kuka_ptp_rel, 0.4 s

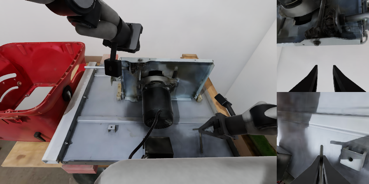R joints -84 80 -115 -118 109 18 -11, 304 -169 184, 27 61 -74, 10 -79 -61, 4. L joints -127 49 -112 -108 -52 -18 -5, 472 68 420, 62 -37 -69, 44 89 -8, 23. Torso joints 707. Base. Camera 62 63 629, 70 -1 -71, -2 -100 0

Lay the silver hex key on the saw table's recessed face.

R: PTP_REL {A1 4.24, A2 0.32, A3 2.03, A4 -0.10, A5 -1.46, A6 -1.25, A7 -0.01}
R: GRIP(0.0)
L: GRIP(24.2)
